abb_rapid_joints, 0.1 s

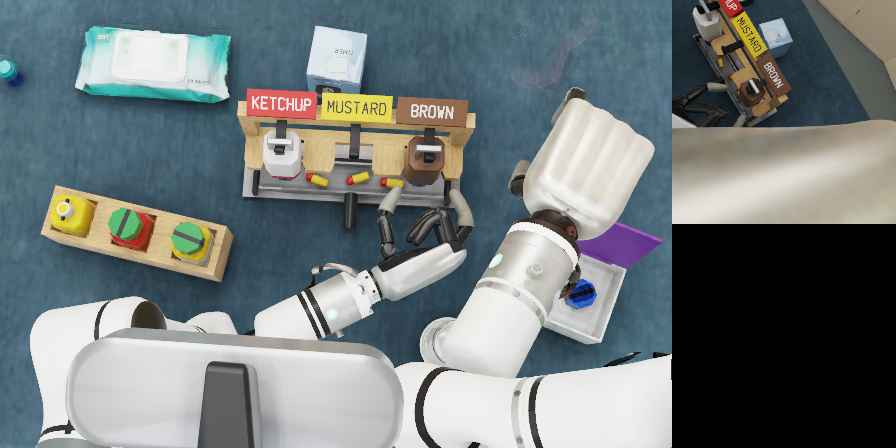R joints 113 -59 24 -118 67 109 -39, 425 -159 384, 46 29 -84, 81 -52 27, 40, tips -19 93 123, -34 131 145, -32 81 87, -42 81 67, -56 83 55. L joints -77 -114 12 -67 67 73 104, 425 -73 149, 93 0 -36, -1 -100 -1, 58, tips -2 86 129, 12 140 147, 18 80 84, 35 78 77, 50 82 63. Camera 205 21 1124, 18 1 -98, 5 -100 0
T_ROB_R: MoveAbsJ [113.3,-59.0,24.2,-118.1,66.6,109.4,-39.0], vmax, fine, tool0;
T_ROB_R: g_MoveTo 39.7;
T_ROB_R: Set_thumb [-18.7,92.9,122.7];
T_ROB_R: Set_index [-34.1,131.3,145.3];
T_ROB_R: Set_middle [-32.1,80.6,86.9];
T_ROB_R: Set_ring [-42.2,81.1,66.9];
T_ROB_R: Set_little [-56.3,83.4,54.5];
T_ROB_L: MoveAbsJ [-76.6,-114.3,11.7,-67.1,67.4,72.9,104.5], vmax, fine, tool0;
T_ROB_L: g_MoveTo 58.0;
T_ROB_L: Set_thumb [-2.2,86.5,129.4];
T_ROB_L: Set_index [11.8,140.4,146.9];
T_ROB_L: Set_middle [18.2,80.0,84.2];
T_ROB_L: Set_ring [35.1,78.5,76.9];
T_ROB_L: Set_little [50.1,82.4,63.4];

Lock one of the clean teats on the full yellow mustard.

T_ROB_R: MoveAbsJ [112.9,-62.7,21.4,-117.6,68.8,109.8,-33.9], vmax, fine, tool0;
T_ROB_R: g_MoveTo 46.4;
T_ROB_R: Set_thumb [-18.7,93.0,122.6];
T_ROB_R: Set_index [-34.1,130.9,145.2];
T_ROB_L: g_MoveTo 64.0;
T_ROB_L: Set_thumb [-2.2,86.7,129.2];
T_ROB_L: Set_index [11.9,139.9,146.9];
